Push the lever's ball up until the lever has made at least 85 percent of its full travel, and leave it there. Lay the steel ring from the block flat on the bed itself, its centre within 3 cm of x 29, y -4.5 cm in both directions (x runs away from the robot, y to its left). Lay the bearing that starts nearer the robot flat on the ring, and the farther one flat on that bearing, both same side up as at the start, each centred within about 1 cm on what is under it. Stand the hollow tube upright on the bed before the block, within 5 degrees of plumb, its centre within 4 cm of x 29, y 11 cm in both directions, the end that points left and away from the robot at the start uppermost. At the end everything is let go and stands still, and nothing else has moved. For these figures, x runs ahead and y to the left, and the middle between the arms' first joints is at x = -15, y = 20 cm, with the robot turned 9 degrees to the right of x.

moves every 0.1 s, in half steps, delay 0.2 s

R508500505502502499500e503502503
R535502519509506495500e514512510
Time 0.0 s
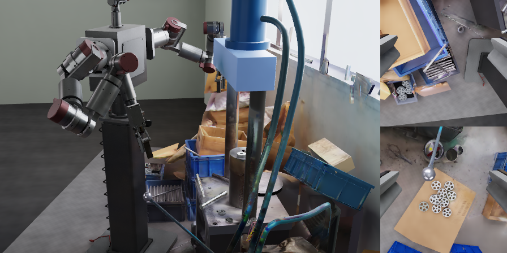C520 R460655604526596491534483408082e411611573 L541653821501600497468497405082e529607867

R569500539517512489500e529524521
R600500560527518486500e544534535
R625500574533522484500e557540547
R642502583535526485500e569542560
R656506591534528488500e580540575
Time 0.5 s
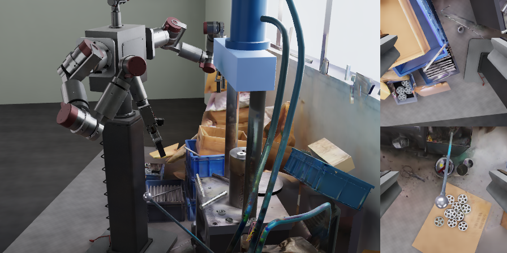C520 R476656612532595503522495403082e418616578 L541653821501600497468497405082e529607867

R662514597531530491500e585536588
R661522604528530494500e585530601
R654532608520526497500e583522613
R641542613512524498500e578514621
R620546616504520499500e566504625
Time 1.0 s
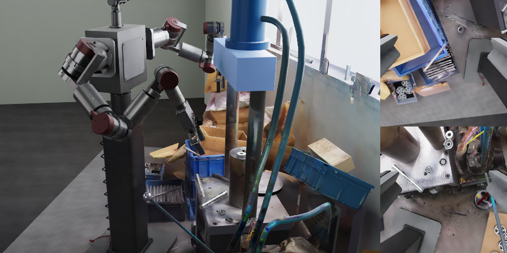C520 R517660635543589517493522403082e438624599 L541653821501600497468497405082e529607867

R603550620495514498500e559496628
R584544616486508497500e547488624
R570536611481504494500e538482622
R556524603478500491500e524478615
R542516593477496489500e515478601
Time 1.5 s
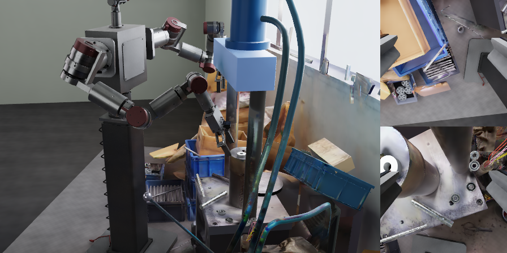C520 R545673661546588507477519405082e453624629 L541653821501600497468497405082e529607867

R531506580477494489500e508480586
R524498566479494488500e502482571
R518494549486494490500e499488551
R509494531491494493500e498494530
R504496516495496498500e498498513
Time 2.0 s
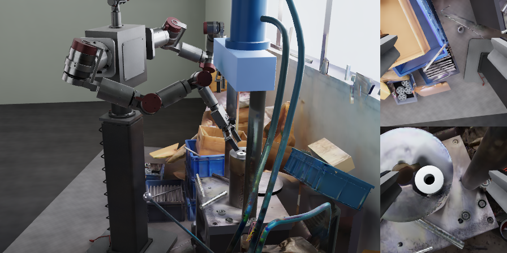C520 R554677680553584491480503402082e457619651 L541653821501600497468497405082e529607867

R502498506
R501496504
hold
hold
hold
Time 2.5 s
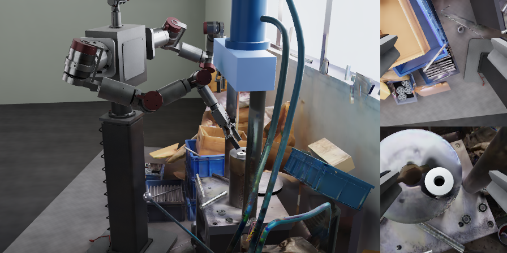C520 R555677682555583489481500402082e457618655 L541653821501600497468497405082e529607867

R503512503500500500470
R506522506500500500470
R508526505501500502478
R509522507501500502495
R508522505
R503524503
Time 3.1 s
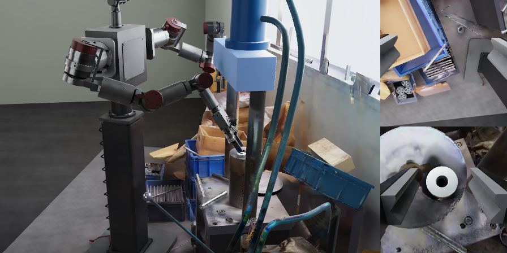C520 R557681683554583489481500402052e457618656 L541653821501600497468497405082e529607867

R500518500
R498510501
R501504502500500500474
R500502500500500500474e495502508
R498500501500500500483e495504508
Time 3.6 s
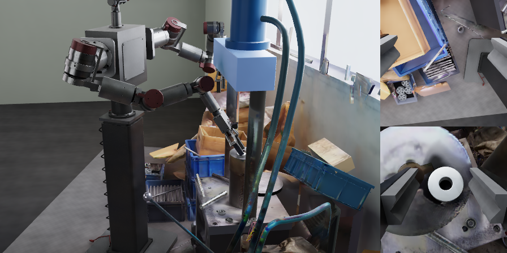C520 R558684684555583490481500402048e457617657 L541653821501600497468497405082e529607867

R497502503502502499488
R499502503502500499488
R500502500500500500488
R499492498
R501482502
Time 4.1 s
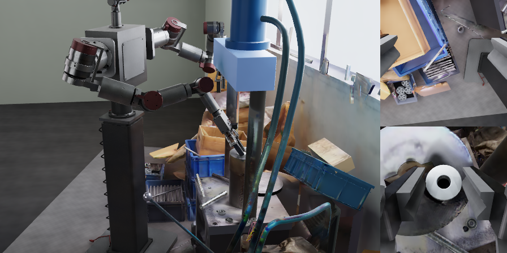C520 R558685684555583490481500402038e456618658 L541653821501600497468497405082e529607867

R472462480
R443442461
R434446447
R432452448
R436450451
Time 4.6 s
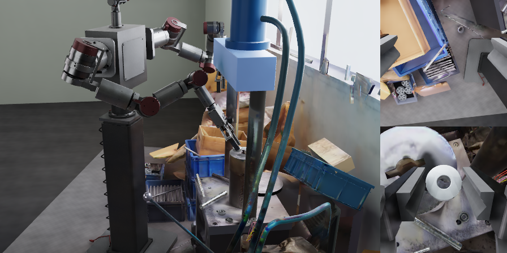C520 R551675680555583490482500402038e453622653 L541653821501600497468497405082e529607867

R436448451
R464470471
R491494488
hold
hold
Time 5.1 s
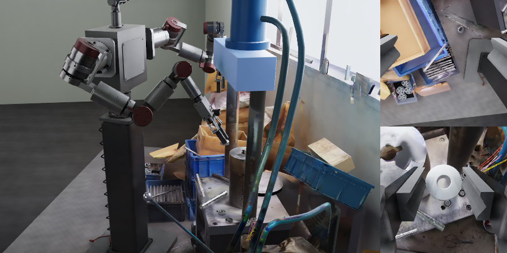C520 R537664670555583489481500402038e450628645 L541653821501600497468497405082e529607867

hold
R502504499e500502500
R506520500500498500490e494506496
R513540500501494502490e487512494
R515562499501492502490e480520490
R514582497501490502490e474526488
R511600496499490503490e467530484
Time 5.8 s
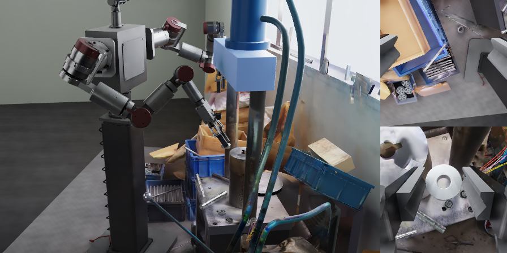C520 R539670671555583492485500401038e448630644 L541653821501600497468497405082e529607867

R506612494501490502490e462532484
R498622490501488502490e457534481
R488628485501490502490e455532482
R481632481501492502490e451532482
R470632477501492502490e451530482
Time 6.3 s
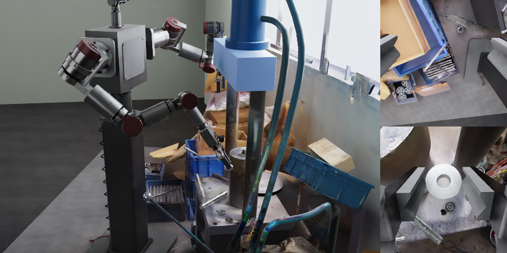C520 R542697670555583498495501400038e439638640 L541653821501600497468497405082e529607867

R463626473500494500490e449528482
R457618469500496500490e451524482
R454604468e454520485
R454588468500498500490e459516487
R460572472e466514487
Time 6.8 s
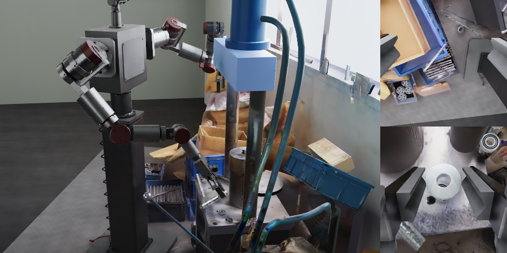C520 R534729664555583502501501400038e427644636 L541653821501600497468497405082e529607867

R468554475500498500490e475510490
R480530486e483506495
R492510495e493502498
hold
hold
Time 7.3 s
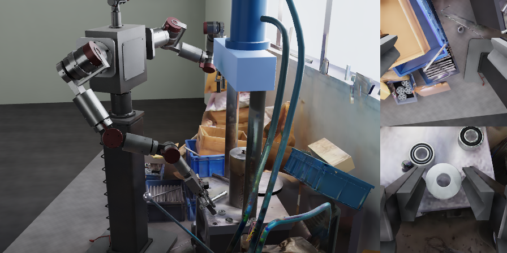C520 R525744658554584502503501400038e421647634 L541653821501600497468497405082e529607867

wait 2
R501506502
R502512506
R504508505
R503506503
R500510500
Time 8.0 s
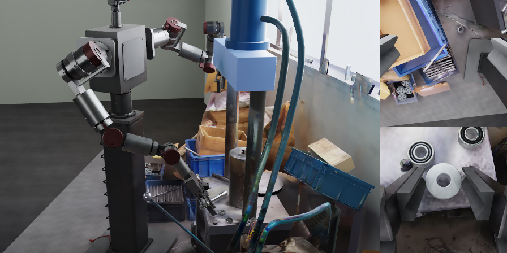C520 R526745658555584502503501400038e421647634 L541653821501600497468497405082e529607867

R500508500
R501506502
R501506502
R501504502500500500514
R502500499500500500512
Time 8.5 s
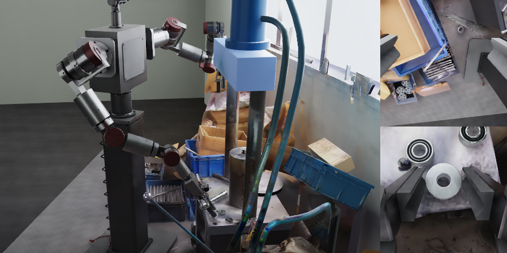C520 R526747658555584502503501400038e422647635 L541653821501600497468497405082e529607867

R500500500500500500509
hold
hold
hold
R500480500
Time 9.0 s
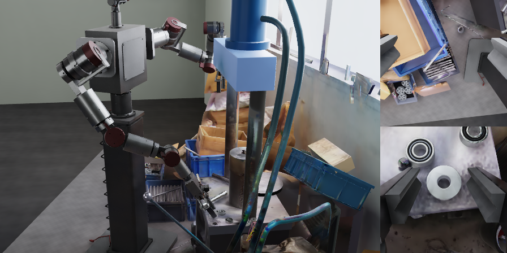C520 R526747658555584502503501400048e422647635 L541653821501600497468497405082e529607867

R500460500
R499474498
R497496497
hold
hold
hold
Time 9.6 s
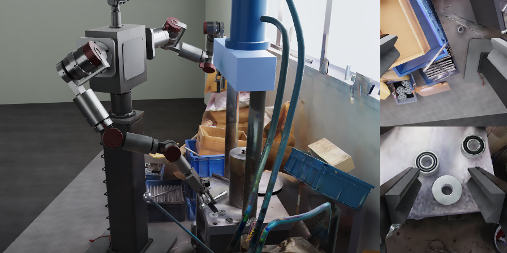C520 R527741660556583503504501400048e421647634 L541653821501600497468497405082e529607867

hold
R508500505e508498505
R524502519500498500500e529490515
R539502531501494502500e551480522
R551494537501494502500e563474526
R549490531500496500500e558472526
R537488521e538480518
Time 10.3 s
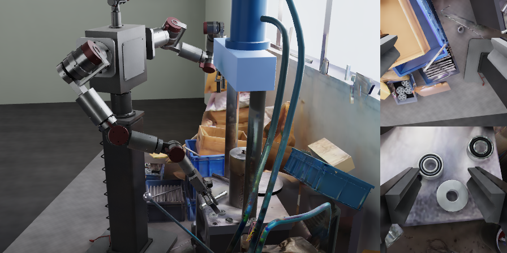C520 R531743662553585503505501400048e426645637 L541653821501600497468497405082e529607867

R517492511e518490508
R506496504
hold
hold
hold
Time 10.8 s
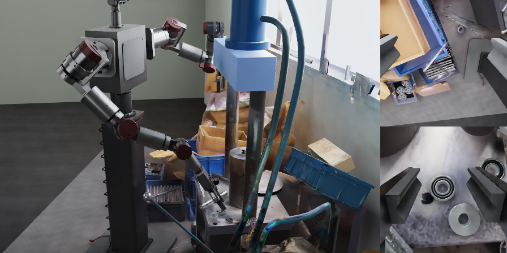C520 R537742665554584504507501400048e434641640 L541653821501600497468497405082e529607867

R499508503
R499516503500498500500
R497518503
R497518503
R499518503
R501518502
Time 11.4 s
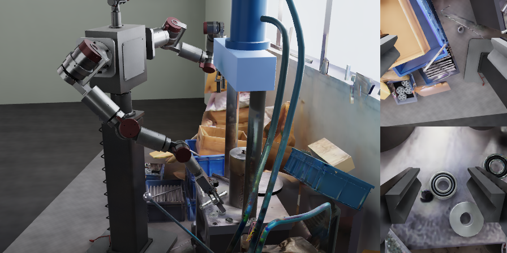C520 R536745666553584504507501400048e435641641 L541653821501600497468497405082e529607867

R501512502
R501508502
R500504500498498501474
R501500502500500500474
R503498501500500500483
